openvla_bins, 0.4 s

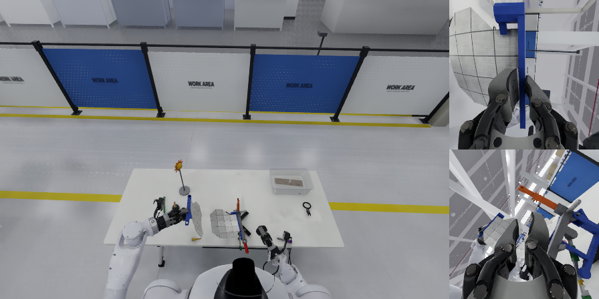R 192 421 1116, -49 -83 26, 13 23 96, 18. L -180 296 1001, 84 -28 47, 13 -73 -67, 8. Camera 1323, 0 -70 -71

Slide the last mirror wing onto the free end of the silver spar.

114 122 122 83 60 166 37 198 120 117 71 194 116 0
